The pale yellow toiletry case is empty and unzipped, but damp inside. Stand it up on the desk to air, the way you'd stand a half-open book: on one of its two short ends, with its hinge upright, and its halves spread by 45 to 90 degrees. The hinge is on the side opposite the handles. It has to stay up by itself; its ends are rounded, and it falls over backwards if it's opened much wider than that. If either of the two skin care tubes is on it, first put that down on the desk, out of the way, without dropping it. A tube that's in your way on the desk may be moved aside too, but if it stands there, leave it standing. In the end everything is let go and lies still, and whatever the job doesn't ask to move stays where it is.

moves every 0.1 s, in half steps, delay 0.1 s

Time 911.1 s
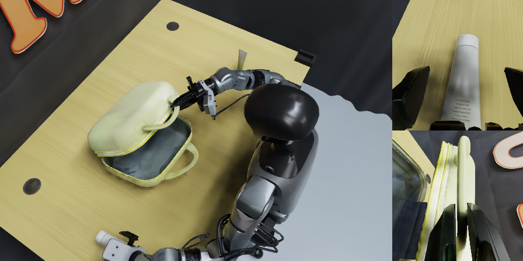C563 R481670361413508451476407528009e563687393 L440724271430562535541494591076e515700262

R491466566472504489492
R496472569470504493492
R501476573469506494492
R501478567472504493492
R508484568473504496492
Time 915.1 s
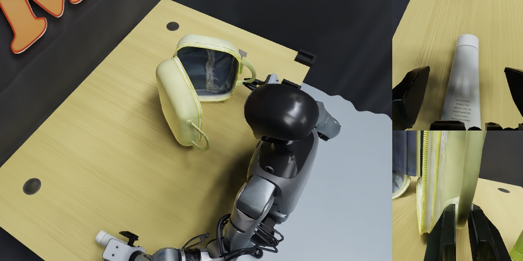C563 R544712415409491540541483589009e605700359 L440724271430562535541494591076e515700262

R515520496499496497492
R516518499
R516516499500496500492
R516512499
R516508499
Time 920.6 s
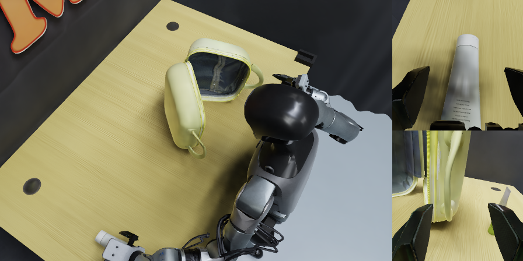C563 R567704409408490539540484590051e614691352 L440724271430562535541494591076e515700262

hold
hold
hold
hold
hold
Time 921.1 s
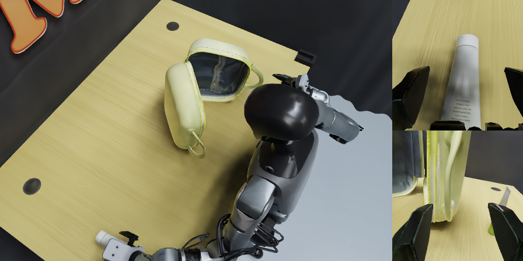C563 R567704409408490539540484590051e614691352 L440724271430562535541494591076e515700262

hold
hold
hold
hold
hold
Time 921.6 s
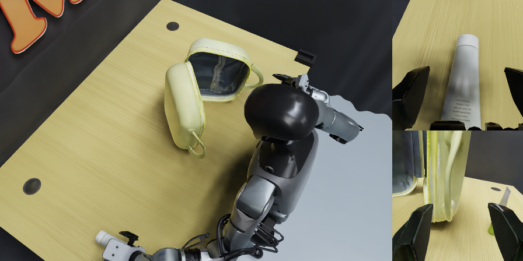C563 R567704409408490539540484590051e614691352 L440724271430562535541494591076e515700262

done
